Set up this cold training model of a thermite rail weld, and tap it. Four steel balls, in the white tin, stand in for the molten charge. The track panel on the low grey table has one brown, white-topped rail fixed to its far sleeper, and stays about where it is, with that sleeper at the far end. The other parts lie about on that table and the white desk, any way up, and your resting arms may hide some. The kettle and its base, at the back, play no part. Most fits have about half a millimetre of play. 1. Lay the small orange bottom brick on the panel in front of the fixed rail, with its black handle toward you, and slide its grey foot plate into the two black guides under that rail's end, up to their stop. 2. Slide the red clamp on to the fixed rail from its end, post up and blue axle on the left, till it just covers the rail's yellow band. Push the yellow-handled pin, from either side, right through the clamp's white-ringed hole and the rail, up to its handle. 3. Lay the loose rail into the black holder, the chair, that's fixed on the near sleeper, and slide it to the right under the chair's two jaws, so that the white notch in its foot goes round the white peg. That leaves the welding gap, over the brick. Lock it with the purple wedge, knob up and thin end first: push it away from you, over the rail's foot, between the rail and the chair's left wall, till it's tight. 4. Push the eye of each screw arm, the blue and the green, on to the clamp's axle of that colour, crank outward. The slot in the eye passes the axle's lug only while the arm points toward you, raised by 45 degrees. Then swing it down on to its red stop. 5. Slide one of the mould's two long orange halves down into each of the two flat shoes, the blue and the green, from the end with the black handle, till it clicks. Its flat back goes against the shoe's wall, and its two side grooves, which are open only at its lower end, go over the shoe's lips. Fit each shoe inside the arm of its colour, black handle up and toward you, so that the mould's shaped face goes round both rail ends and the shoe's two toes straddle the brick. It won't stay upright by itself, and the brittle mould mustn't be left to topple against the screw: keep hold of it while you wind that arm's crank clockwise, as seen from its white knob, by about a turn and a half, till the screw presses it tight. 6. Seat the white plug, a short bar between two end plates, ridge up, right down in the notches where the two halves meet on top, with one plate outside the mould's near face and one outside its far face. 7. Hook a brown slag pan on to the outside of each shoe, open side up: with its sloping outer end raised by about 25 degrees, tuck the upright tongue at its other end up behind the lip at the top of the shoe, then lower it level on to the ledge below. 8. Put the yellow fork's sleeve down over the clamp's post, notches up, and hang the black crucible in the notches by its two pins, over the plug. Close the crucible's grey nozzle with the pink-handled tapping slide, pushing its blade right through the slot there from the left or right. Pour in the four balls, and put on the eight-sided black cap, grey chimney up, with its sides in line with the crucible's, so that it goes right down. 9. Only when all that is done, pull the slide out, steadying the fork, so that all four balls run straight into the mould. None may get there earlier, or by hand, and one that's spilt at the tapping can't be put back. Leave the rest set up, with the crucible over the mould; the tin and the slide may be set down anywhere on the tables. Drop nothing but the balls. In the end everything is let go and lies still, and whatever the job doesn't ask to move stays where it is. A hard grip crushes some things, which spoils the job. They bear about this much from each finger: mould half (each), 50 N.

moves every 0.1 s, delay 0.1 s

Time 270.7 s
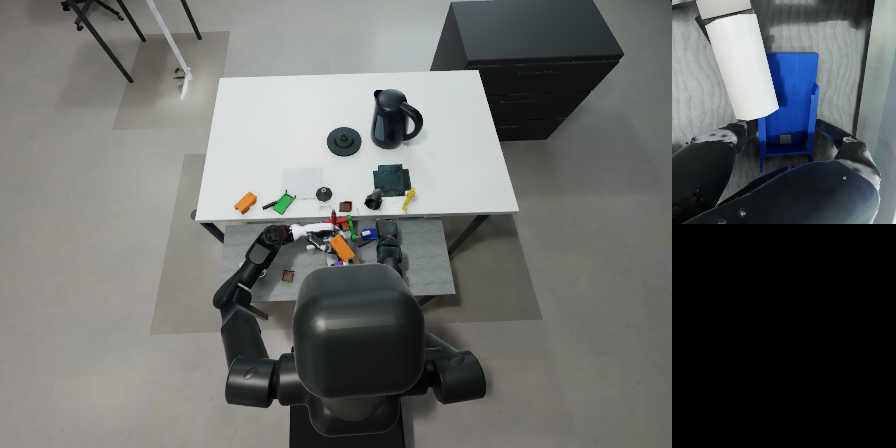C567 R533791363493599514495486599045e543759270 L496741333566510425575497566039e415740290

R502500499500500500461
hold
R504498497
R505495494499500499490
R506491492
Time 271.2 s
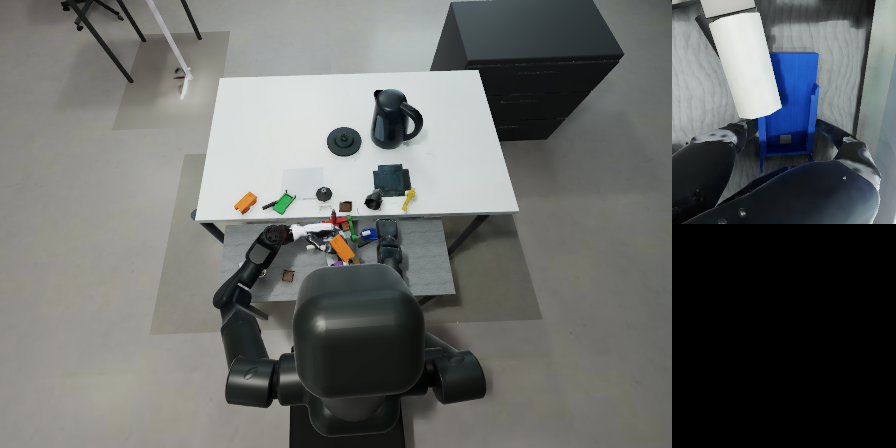C567 R533791363492599513495486599045e544759270 L496741333566510425575497566039e415740290

R508488492
R507492495
R505496498
R503499500
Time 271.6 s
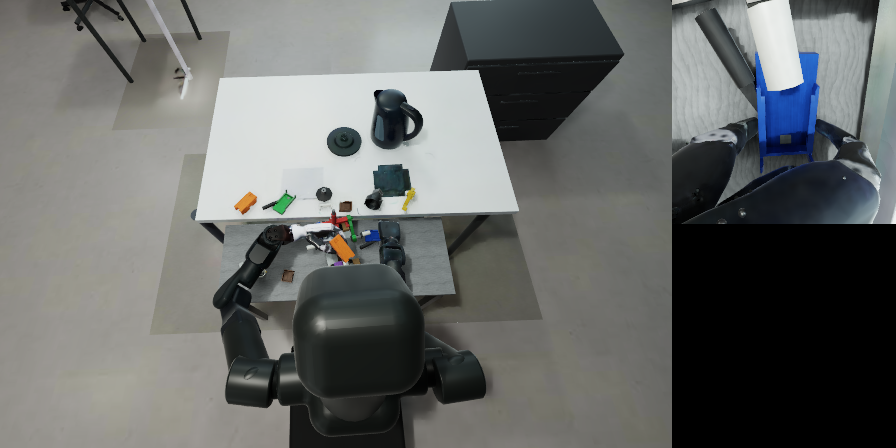C567 R535788360492599513495487599045e544760268 L496741333566510425575497566039e415740290

R502498500
R502498500
R502498501
hold
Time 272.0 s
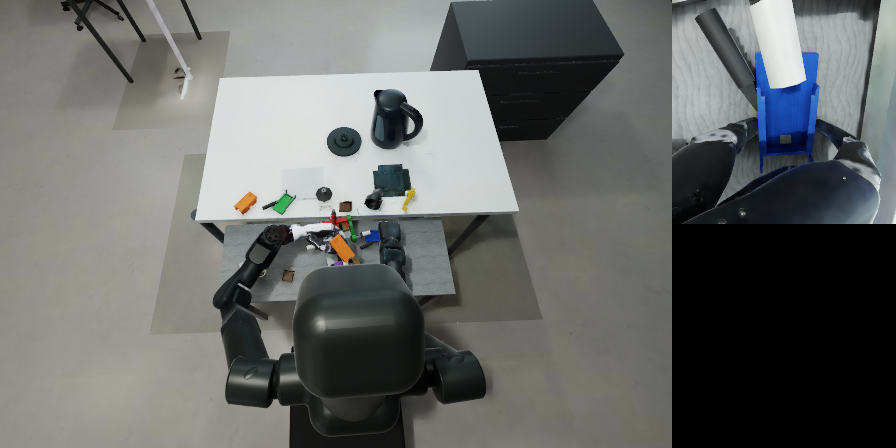C567 R535788360493599513495487599045e544760268 L496741333566510425575497566039e415740290

hold
hold
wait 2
R505500493500496500490
R511500487500493500490
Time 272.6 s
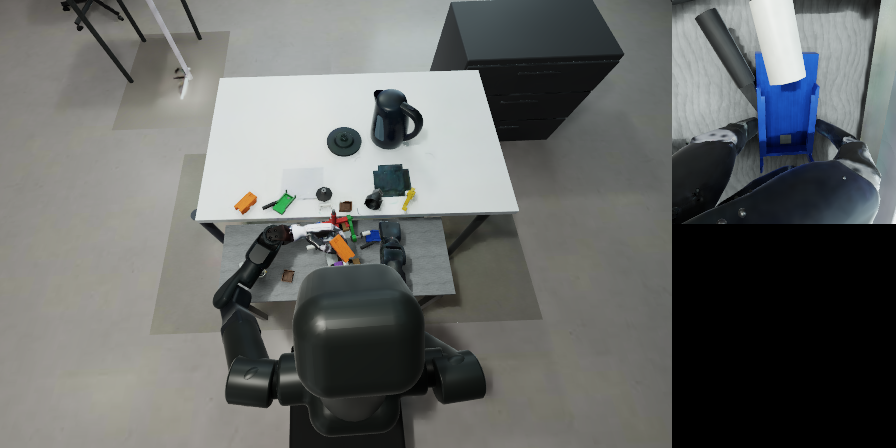C567 R535788360493599513494487599045e546760267 L496741333566510425575497566039e415740290

R521501480500491500490
R527503475499490499490
R530503474499490499490
R527503477500491499490
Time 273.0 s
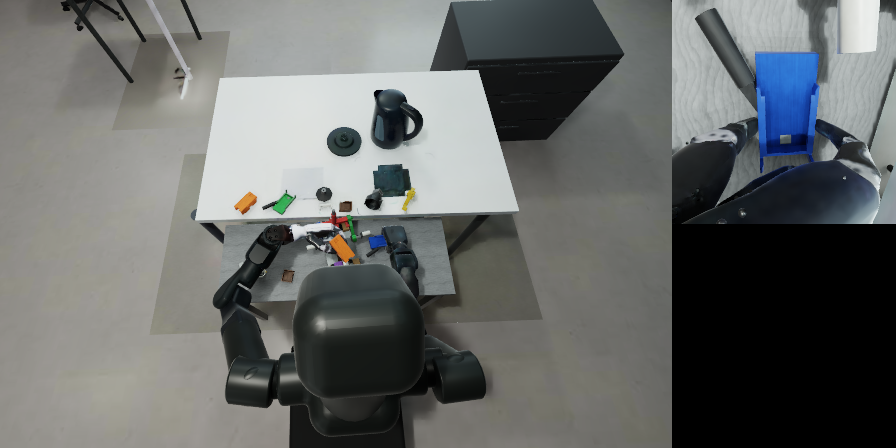C567 R540787353490599512480486597045e554762263 L496741333566510425575497566039e415740290

R522502483500494498490
R517503486499495499490e531500488
R512503488499494500490e531498490
R514503490500495498490
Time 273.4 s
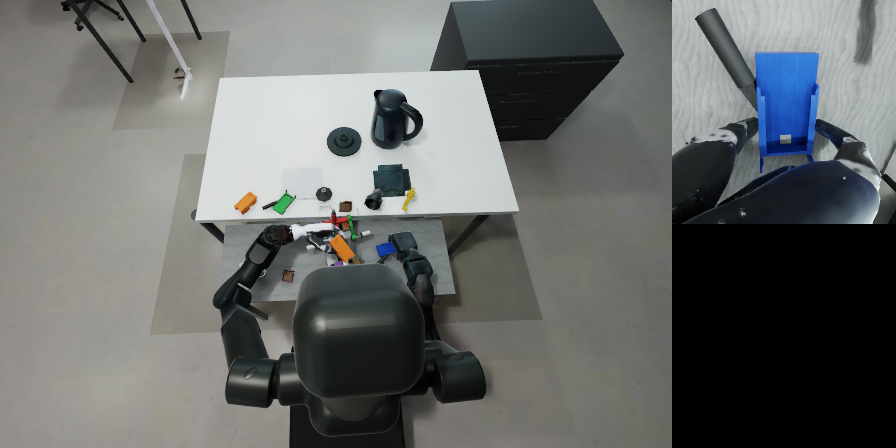C567 R547788347489599510470487595045e564763258 L496741333566510425575497566039e415740290

R511502494
R506503495
R503504495e514498494
R502505495e515498493
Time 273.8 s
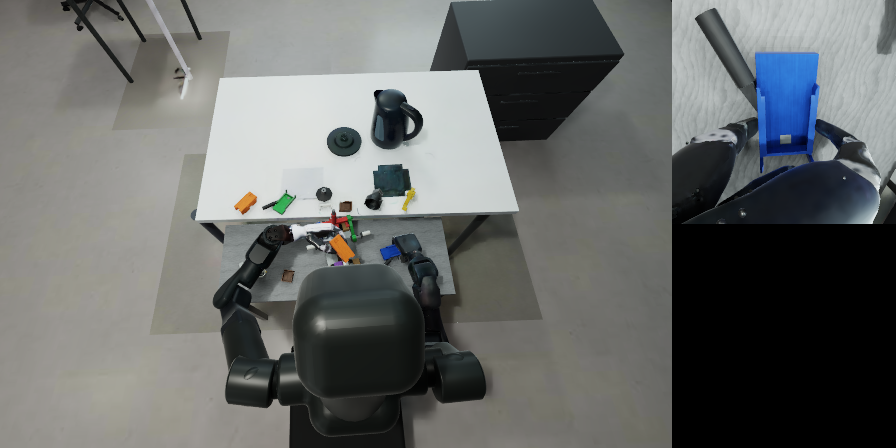C567 R550789345490599510467487594045e570763256 L496741333566510425575497566039e415740290

R505507495
R504507496
R502505497
R500503498
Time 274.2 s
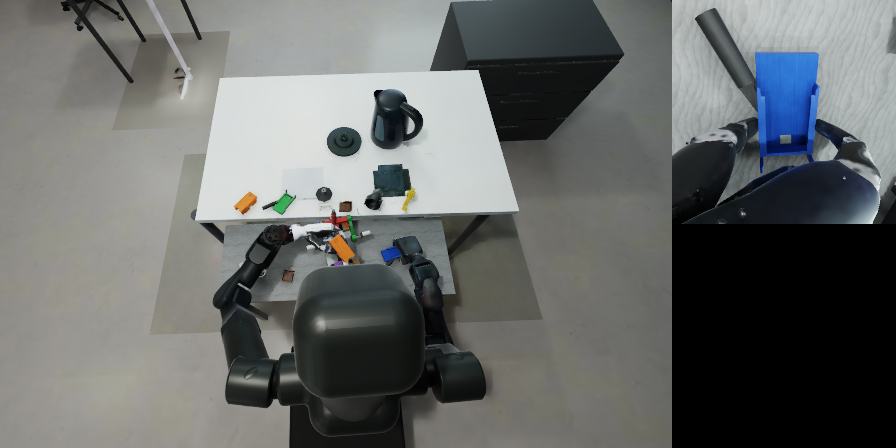C567 R551791344491599511467487593045e574762254 L496741333566510425575497566039e415740290

hold
hold
hold
R500500500500500500521
R501500500500500500521
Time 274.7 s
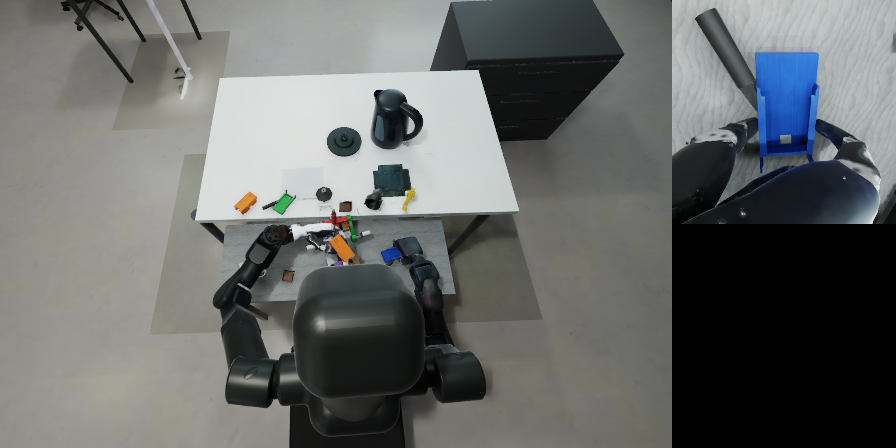C567 R551791343490599511467487593045e574762254 L496741333566510425575497566039e415740290

R501500500500500500516
R501500500500500500505
R501497499
R501494499
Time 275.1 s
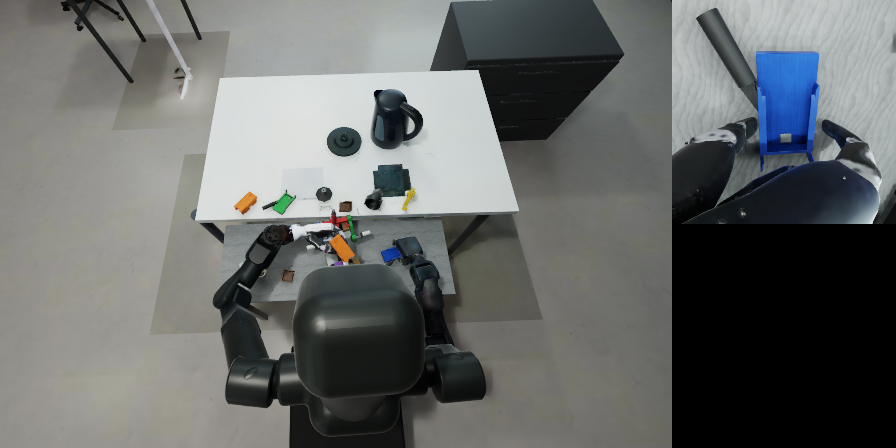C567 R551791343490599511467487593053e574762254 L496741333566510425575497566039e415740290

R501490499
R501488499
R502483499
R503480499e509497504
